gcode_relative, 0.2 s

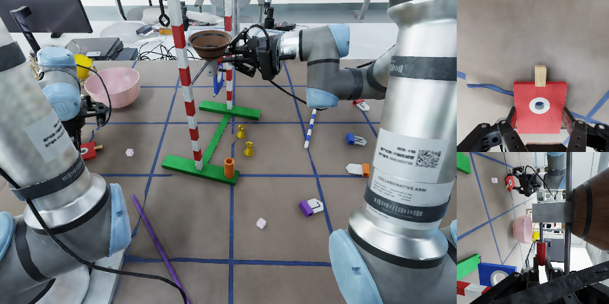R 548 26 248, 27 93 -26, 7 24 97, 14. L 394 491 10, -10 24 -97, -92 -39 0, 72. Camera -133 -7 579, 68 2 -73, 2 -100 -2

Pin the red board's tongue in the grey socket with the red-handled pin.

T1 G91 G1 X0.0 Y0.0 Z0.0 A0.0 B0.0 C0.0 S0.2
T2 G91 G1 X-0.1 Y-0.1 Z7.8 A-0.4 B0.3 C0.0 S31.4
